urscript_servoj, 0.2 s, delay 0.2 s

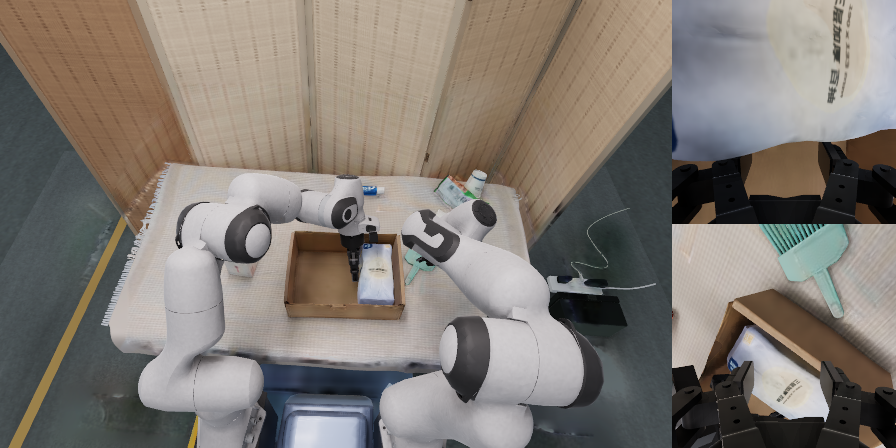R joints 17 -17 -22 -155 24 149 -14, 447 -245 212, 24 30 -92, -78 -51 -37, 51. L joints 3 39 -35 -108 1 119 11, 436 -71 67, -48 -13 -87, -87 -3 49, 51. Camera -199 -33 1255, 57 2 -82, 6 -100 1
servoj([0.3001, -0.3030, -0.3893, -2.6979, 0.4156, 2.6058, -0.2429]) # right
rq_move(102) # right
servoj([0.0563, 0.6767, -0.6124, -1.8833, 0.0133, 2.0723, 0.1942]) # left
rq_move(102) # left

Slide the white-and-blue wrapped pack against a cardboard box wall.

servoj([0.3156, -0.0191, -0.4582, -2.5024, 0.3421, 2.5285, -0.7314]) # right
servoj([0.0252, 0.7129, -0.6058, -1.8377, 0.0155, 2.0596, 0.1701]) # left
rq_move(101) # left
